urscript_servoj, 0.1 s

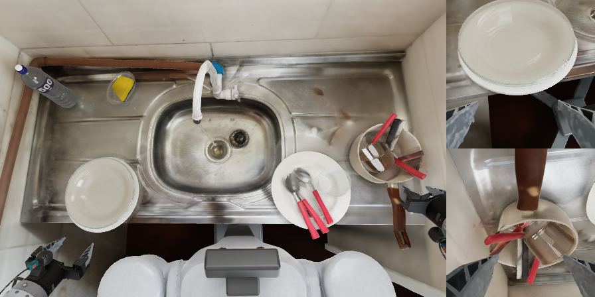R joints -17 64 17 -136 -87 -51 -20, 186 -440 171, 53 0 -85, 7 100 4, 64. L joints 8 84 5 -126 -44 18 -64, 49 450 104, 56 -11 -82, -19 -98 0, 83. Camera 150 7 880, 21 4 -98, -1 -100 -5
servoj([-0.3009, 1.1168, 0.2893, -2.3788, -1.5213, -0.8970, -0.3498]) # right
rq_move(56) # right
servoj([0.1316, 1.4635, 0.0952, -2.2042, -0.7766, 0.3191, -1.1138]) # left
rq_move(0) # left

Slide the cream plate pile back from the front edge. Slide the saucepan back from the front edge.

servoj([-0.3781, 1.1323, 0.2617, -2.3737, -1.7271, -0.8277, -0.5196]) # right
rq_move(58) # right
servoj([0.1318, 1.4644, 0.1003, -2.2050, -0.7725, 0.3193, -1.1107]) # left
